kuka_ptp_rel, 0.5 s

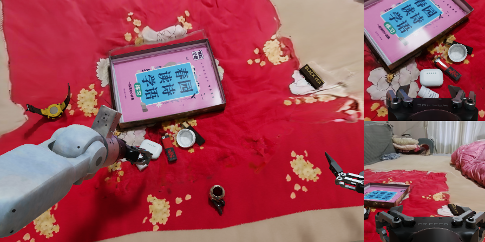R joints -97 63 71 134 39 -35 -25, 415 -327 197, 92 27 -29, 28 -96 -1, 103. L joints 109 56 -54 -105 -128 24 0, 505 146 73, 26 -31 -91, -57 -82 11, 78. Camera 184 75 1030, 37 -5 -93, -13 -99 0

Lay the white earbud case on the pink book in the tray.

L: PTP_REL {A1 -0.29, A2 1.26, A3 0.70, A4 -0.34, A5 -1.04, A6 -1.04, A7 0.04}
L: GRIP(78.7)
